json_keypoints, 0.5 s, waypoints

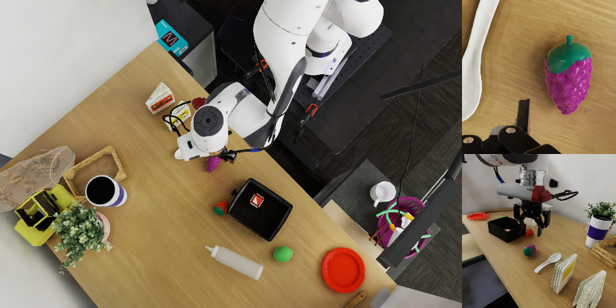R 505 24 318, 0 -1 -100, -33 94 0, 78. Camera 649 244 1474, -15 -15 -98, -71 70 0
{"arm": {"points": [505.9, 24.9, 437.9, 521.8, -22.0, 318.1, 489.1, 70.4, 317.6]}}

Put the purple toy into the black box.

{"arm": {"points": [510.9, 22.1, 353.2, 527.5, -24.4, 233.4, 493.9, 67.5, 233.0]}}
